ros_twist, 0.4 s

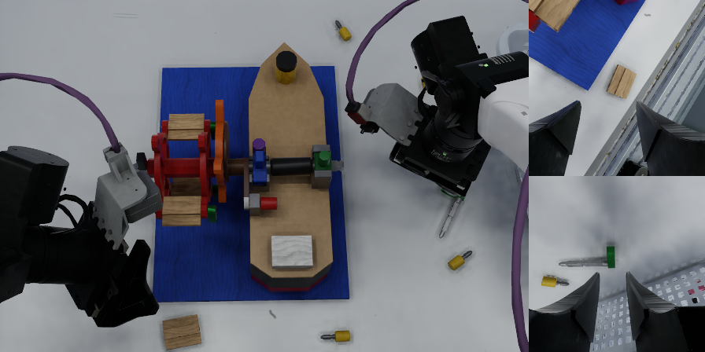R 330 -240 49, 9 1 -100, 89 -46 8, 28. L 171 142 89, 14 -69 -71, -73 -56 40, 55. Camera 4 4 860, 37 0 -93, 2 -100 1

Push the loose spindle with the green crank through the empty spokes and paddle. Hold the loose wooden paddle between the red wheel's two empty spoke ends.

right_twist: {linear: {x: 0.000, y: 0.000, z: -0.001}, angular: {x: 0.00, y: 0.00, z: 0.00}}
right_gripper: {position: 0.028}
left_twist: {linear: {x: -0.044, y: -0.023, z: -0.020}, angular: {x: 0.03, y: -0.38, z: -0.38}}
left_gripper: {position: 0.056}
